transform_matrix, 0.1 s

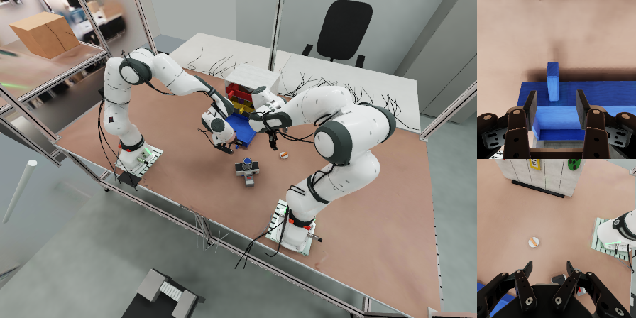R 285 -280 205, 5 -35 -94, -95 -30 6, 79. L 295 -27 85, 50 -3 -87, 6 100 0, 45. Camera -466 -403 1069, 53 25 -81, 43 -90 0
right matrix: 0.307 -0.950 0.048 0.285 -0.886 -0.304 -0.349 -0.280 0.346 0.065 -0.936 0.205; gripper: 0.079
left matrix: -0.866 0.064 0.496 0.295 0.058 0.998 -0.028 -0.027 -0.496 0.005 -0.868 0.085; gripper: 0.045

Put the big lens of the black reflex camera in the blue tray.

right matrix: 0.331 -0.943 0.025 0.250 -0.911 -0.326 -0.254 -0.243 0.248 0.061 -0.967 0.203; gripper: 0.086
